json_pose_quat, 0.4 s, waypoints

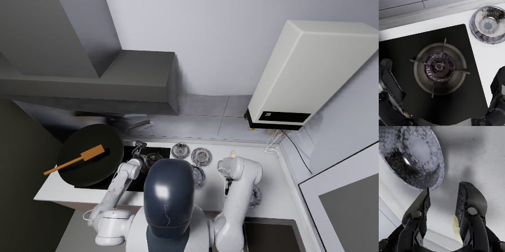R 320 -409 104, -16 -45 -88, 31 82 -48, 35. L 453 242 261, 79 -12 -60, -17 -99 -3, 121. Camera -49 -66 1205, 64 2 -77, 5 -100 2
{"right": {"position": [0.320, -0.409, 0.104], "rotation": [0.040, -0.172, -0.954, 0.243], "gripper": 0.035}, "left": {"position": [0.453, 0.242, 0.261], "rotation": [0.026, 0.891, -0.080, 0.446], "gripper": 0.121}}

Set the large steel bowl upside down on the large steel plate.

{"right": {"position": [0.302, -0.450, 0.040], "rotation": [0.043, -0.166, -0.953, 0.250], "gripper": 0.037}}
